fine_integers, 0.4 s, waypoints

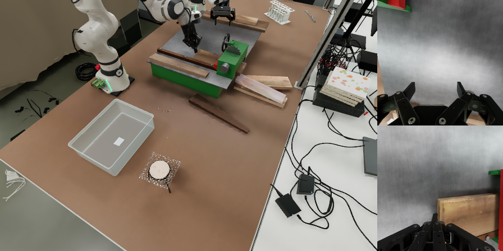R 341 -153 132, 34 2 -94, 94 0 34, 0. L 410 80 204, 4 23 -97, -98 -20 -8, 87. Camera 862 -1145 868, -30 52 -80, 87 49 -1
34100,-15256,13244,20386,20423,3788,0,40996,7979,20371,-22818,18433,1715,8705

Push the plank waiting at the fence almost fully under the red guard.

39145,-15273,12267,20359,20693,3213,33,40801,14447,20464,-26222,14092,1132,8776
